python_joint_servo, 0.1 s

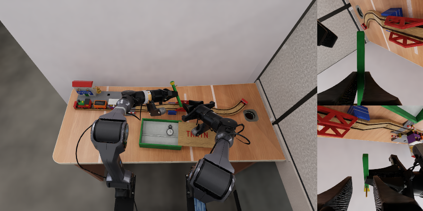R joints -31 71 -32 79 58 76, 301 -125 188, 72 53 -45, -52 84 17, 28. L joints -5 101 -55 88 -59 68, 361 -70 179, 30 -90 -32, 39 42 -82, 9. Camera -130 13 921, 50 -1 -86, -2 -100 0
right.servo_j([-0.535, 1.233, -0.553, 1.376, 1.005, 1.324])
right.gripper.move(0.028)
left.servo_j([-0.086, 1.758, -0.963, 1.540, -1.032, 1.181])
left.gripper.move(0.009)

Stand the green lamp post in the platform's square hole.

right.servo_j([-0.494, 1.263, -0.540, 1.439, 0.974, 1.278])
left.gripper.move(0.000)
